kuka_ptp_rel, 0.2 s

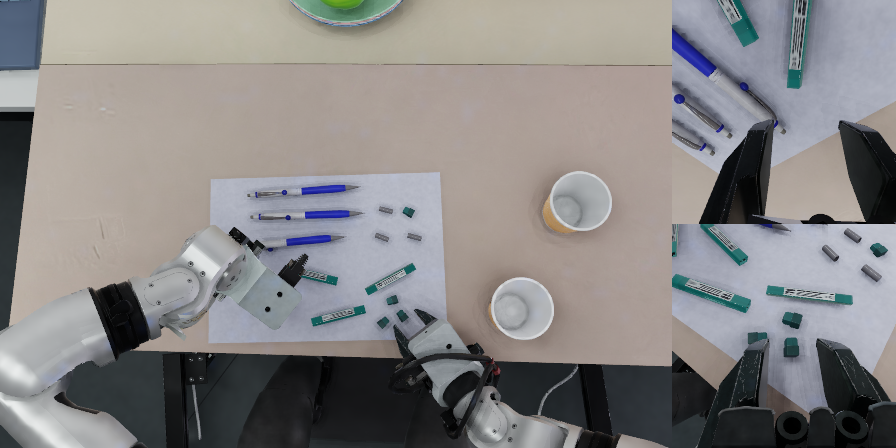R joints -21 -75 70 -44 47 2 -34, 192 -72 29, 66 52 -55, 62 -79 0, 28. L joints -90 68 -94 -23 -2 26 -68, 253 137 46, 6 4 -100, -80 60 -2, 38. Camera 164 -25 864, 18 5 -98, 3 -100 -5

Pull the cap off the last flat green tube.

R: PTP_REL {A1 -7.40, A2 -2.40, A3 -2.95, A4 -6.87, A5 9.43, A6 6.68, A7 -1.35}
R: GRIP(29.7)
L: PTP_REL {A1 -0.08, A2 6.54, A3 2.17, A4 1.49, A5 -3.92, A6 -5.55, A7 -0.19}
L: GRIP(40.2)
